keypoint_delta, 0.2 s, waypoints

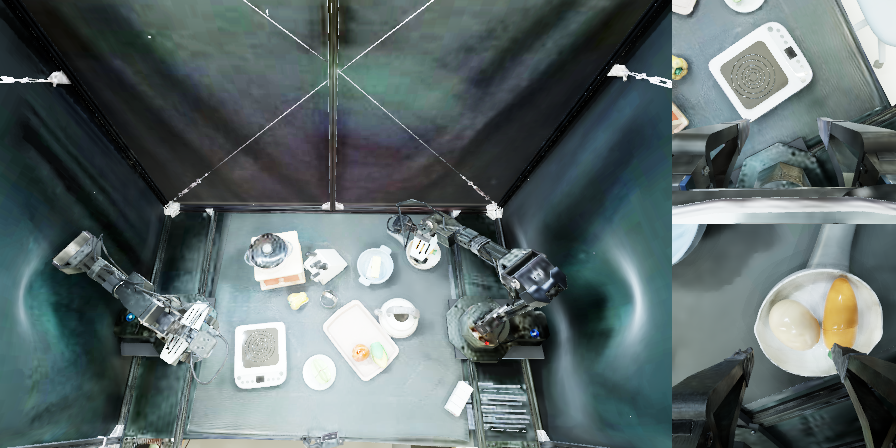R 288 1176 472, 1 100 -4, 51 3 86, 61. L -329 1024 159, 33 93 -17, -47 0 -88, 63. Camera 1249, 0 90 44, 100 0 0

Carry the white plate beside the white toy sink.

R467472532519498487527496493 L500500500
